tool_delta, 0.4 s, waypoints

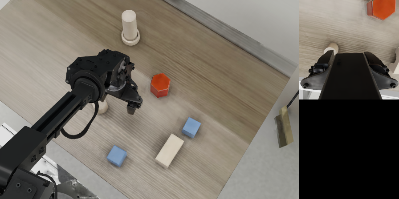R -61 680 241, -1 100 -1, 91 0 -41, 55. Camera 747, 0 94 34, 100 0 0

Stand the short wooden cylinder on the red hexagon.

R492459511499499495501
